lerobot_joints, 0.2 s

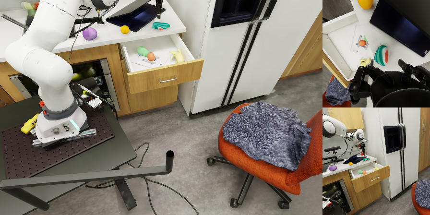R joints 29 49 -4 -57 6 111 59, 699 373 240, 5 10 -99, 55 83 11, 87. Camera 84 -683 829, 32 54 -78, 86 -51 0
{"j1.pos": 29.3, "j2.pos": 48.9, "j3.pos": -3.9, "j4.pos": -57.4, "j5.pos": 6.3, "j6.pos": 111.4, "j7.pos": 59.1, "grip.pos": 100}

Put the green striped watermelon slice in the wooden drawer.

{"j1.pos": 29.5, "j2.pos": 52.9, "j3.pos": -4.1, "j4.pos": -52.1, "j5.pos": 5.7, "j6.pos": 110.0, "j7.pos": 59.2, "grip.pos": 100}
